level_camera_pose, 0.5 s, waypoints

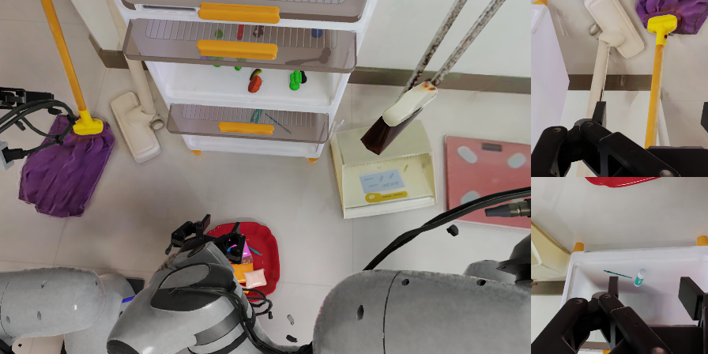R -91 730 153, 22 72 65, -96 6 27, 61. L -438 564 352, 2 86 50, -100 -2 7, 89. Camera 969, 0 94 33, 100 0 0
R477683288522572565404506527061 L390641338502586550400498507089

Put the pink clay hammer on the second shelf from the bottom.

R478696273521581554404505529061
